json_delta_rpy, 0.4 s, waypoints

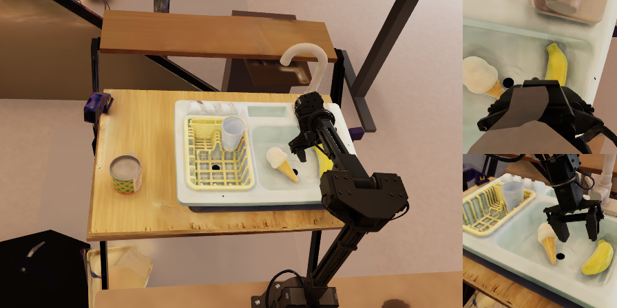R 308 -55 65, 3 -36 -93, 20 -91 36, 44. Camera -219 237 752, 59 -13 -80, -3 -99 14

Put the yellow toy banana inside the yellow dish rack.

{"arm": {"position": {"x": -2.6, "y": -15.9, "z": -7.6}, "rotation": {"roll": -5.0, "pitch": -4.4, "yaw": -6.2}}}
